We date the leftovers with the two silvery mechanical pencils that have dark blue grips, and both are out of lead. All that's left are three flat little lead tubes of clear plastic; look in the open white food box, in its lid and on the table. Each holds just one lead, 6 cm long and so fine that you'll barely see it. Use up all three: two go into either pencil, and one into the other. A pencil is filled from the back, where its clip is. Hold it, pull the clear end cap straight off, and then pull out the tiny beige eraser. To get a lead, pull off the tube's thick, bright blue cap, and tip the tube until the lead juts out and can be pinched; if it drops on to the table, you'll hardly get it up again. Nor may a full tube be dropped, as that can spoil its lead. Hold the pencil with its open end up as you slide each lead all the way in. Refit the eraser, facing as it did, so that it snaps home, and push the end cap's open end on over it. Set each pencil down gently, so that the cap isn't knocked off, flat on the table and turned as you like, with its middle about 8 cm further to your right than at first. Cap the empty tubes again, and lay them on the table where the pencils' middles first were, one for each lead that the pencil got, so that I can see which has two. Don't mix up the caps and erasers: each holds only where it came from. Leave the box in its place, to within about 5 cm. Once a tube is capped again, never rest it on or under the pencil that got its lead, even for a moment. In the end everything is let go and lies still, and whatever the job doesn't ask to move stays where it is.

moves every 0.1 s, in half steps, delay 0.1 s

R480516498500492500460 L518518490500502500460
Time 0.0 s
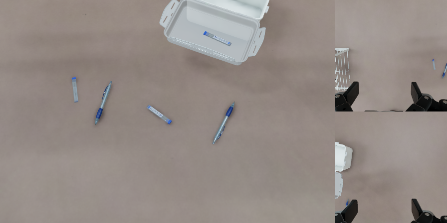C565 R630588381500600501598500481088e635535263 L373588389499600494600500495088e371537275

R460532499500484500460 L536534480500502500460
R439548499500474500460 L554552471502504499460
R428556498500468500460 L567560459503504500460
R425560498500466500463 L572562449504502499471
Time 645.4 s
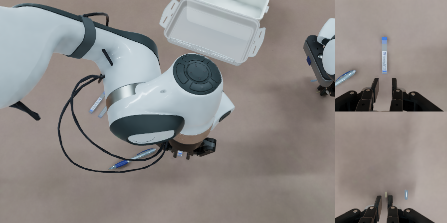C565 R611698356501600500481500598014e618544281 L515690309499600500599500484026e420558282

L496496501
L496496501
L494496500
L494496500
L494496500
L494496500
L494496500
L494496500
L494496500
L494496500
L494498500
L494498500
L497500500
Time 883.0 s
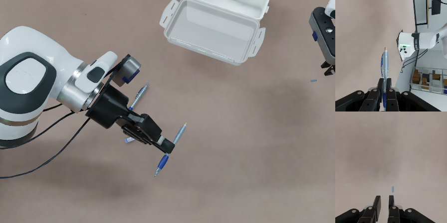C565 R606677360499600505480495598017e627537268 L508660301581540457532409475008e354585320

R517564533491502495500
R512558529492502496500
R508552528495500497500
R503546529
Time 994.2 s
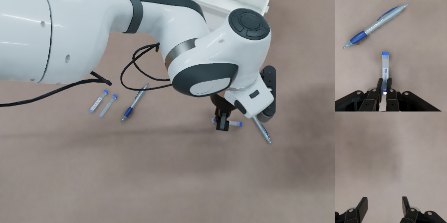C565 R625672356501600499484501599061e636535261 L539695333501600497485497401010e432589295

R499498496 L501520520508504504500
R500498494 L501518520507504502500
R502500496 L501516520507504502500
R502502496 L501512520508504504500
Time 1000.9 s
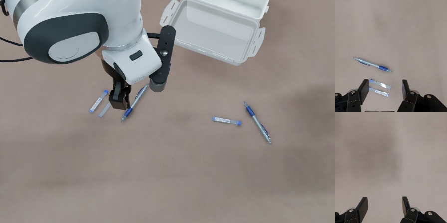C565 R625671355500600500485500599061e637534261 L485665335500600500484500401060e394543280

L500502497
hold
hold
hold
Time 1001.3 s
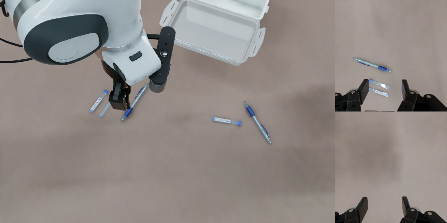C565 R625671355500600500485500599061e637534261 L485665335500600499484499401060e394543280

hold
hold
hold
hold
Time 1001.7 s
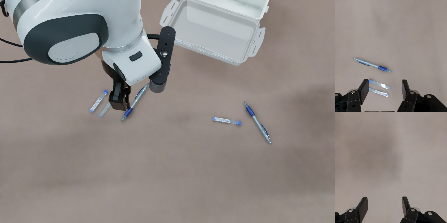C565 R625671355500600499485501599061e637534261 L485665335500600499484499401060e394543280

hold
hold
hold
hold
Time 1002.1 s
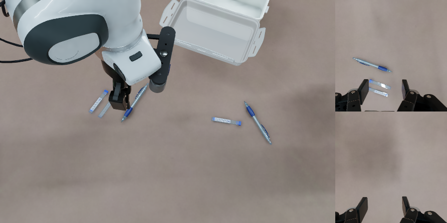C565 R625671355500600499485501599061e637534261 L485665335500600499484499401060e394543280

hold
hold
hold
hold
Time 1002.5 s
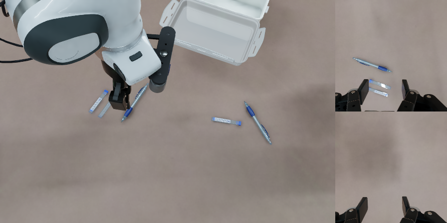C565 R625671355500600499485501599061e637534261 L485665335500600499484499401060e394543280

done
